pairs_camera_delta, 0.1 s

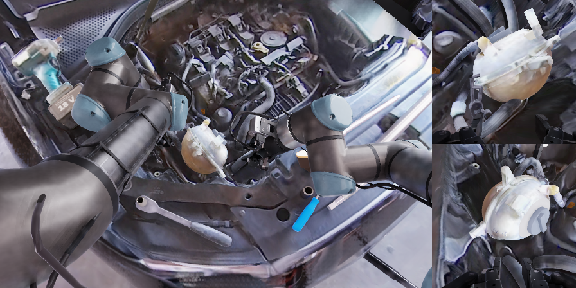R 88 25 847, -46 28 84, 16 -91 39, 31. L -138 -28 878, 32 54 78, -3 83 -56, 70. Camera 793, 1 -39 -92

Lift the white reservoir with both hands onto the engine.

R: position x=-11 y=+8 z=+21 rotation rx=-0.2 ry=+0.1 rz=-0.1 | L: position x=+7 y=+10 z=+13 rotation rx=-0.1 ry=+0.1 rz=+0.2 grip=+1
